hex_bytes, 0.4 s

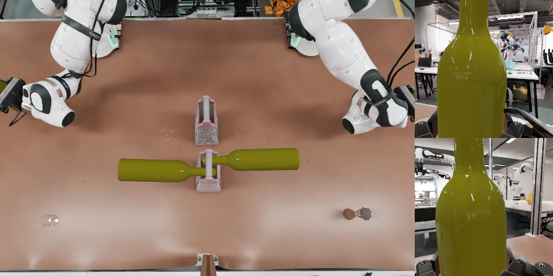R -856 886 495, -92 -1 38, 38 1 92, 77. L 870 886 457, 94 -3 34, 34 0 -94, 77. Camera 1061, 0 95 31, 100 0 0

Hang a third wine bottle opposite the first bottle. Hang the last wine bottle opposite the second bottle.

80080080080080080099E8008038038028027F897C
